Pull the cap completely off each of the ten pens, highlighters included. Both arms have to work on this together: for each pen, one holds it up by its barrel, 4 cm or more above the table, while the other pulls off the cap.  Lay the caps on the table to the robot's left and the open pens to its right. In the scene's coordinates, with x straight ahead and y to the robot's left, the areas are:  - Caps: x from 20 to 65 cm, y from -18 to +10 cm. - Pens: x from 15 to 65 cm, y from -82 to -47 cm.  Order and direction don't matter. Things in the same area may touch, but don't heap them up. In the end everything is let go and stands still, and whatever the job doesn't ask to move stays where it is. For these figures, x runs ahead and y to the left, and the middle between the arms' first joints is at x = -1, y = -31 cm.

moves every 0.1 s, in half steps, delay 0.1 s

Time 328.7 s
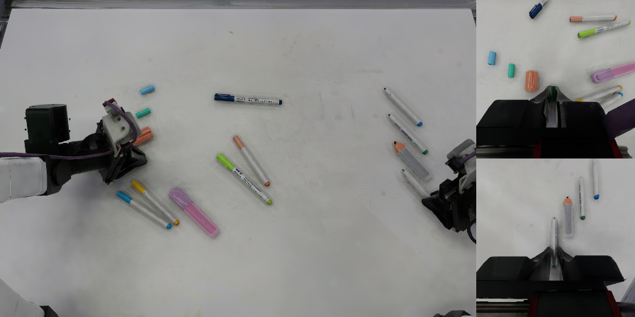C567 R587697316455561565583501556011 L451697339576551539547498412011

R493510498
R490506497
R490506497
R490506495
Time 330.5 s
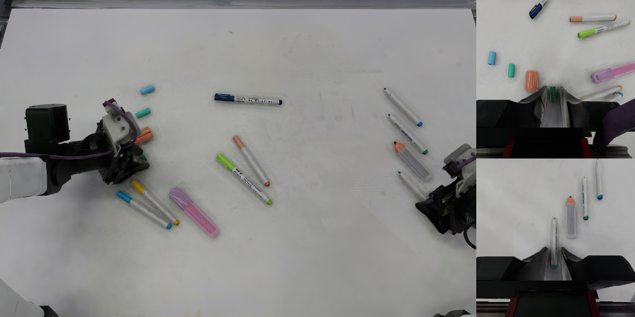C567 R586699316453559566582501558025 L451697339576551539547498412032

hold
R500488500
R500474500 L500496500
R500446500 L500486500
R503420501 L500476500
R501406515 L500458500
R491410516501496497500 L499438503
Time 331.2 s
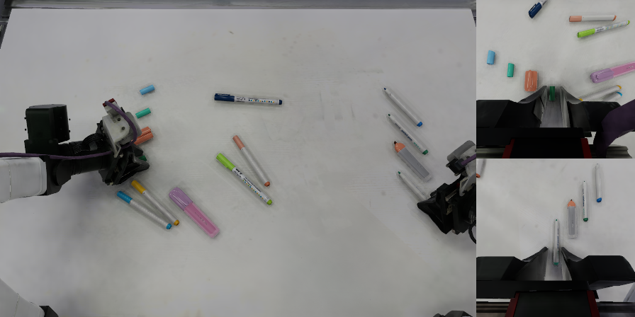C567 R586693315453559565582501558025 L451697339576552539547497412032

R464440524498490501500 L500418504503502501500
R444464532494484502500 L503412501500504500500
R429478544494480502500 L508426493497518499500
R433484554496480500500 L515444484496530500500
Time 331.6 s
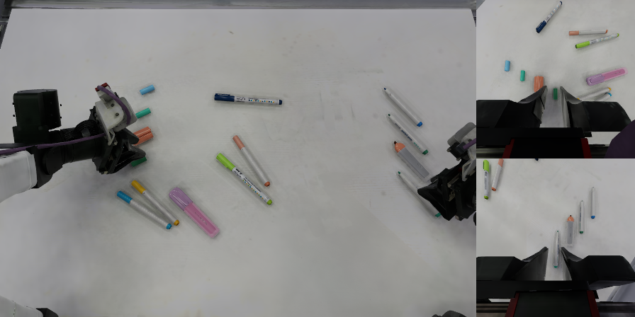C567 R580684318448558562577501564025 L451685341576550540546501411032

R440488561499482496500 L522462474495544498500
R445490568502484493500 L528472466492552497500
R446488572505484492500 L526488460490550495500
R446484576508484493500 L524496457487544494500
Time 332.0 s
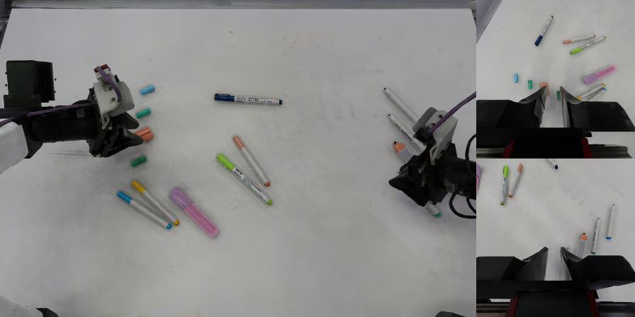C567 R568685324438559551567506574025 L453677343581551528531504405032

R444484577508484493500 L518500457489530494500
R442484578509484495500 L514500463489520494500
R438484579509484495500 L510500470491512493500
R437486577509482495500 L510498481493508492500
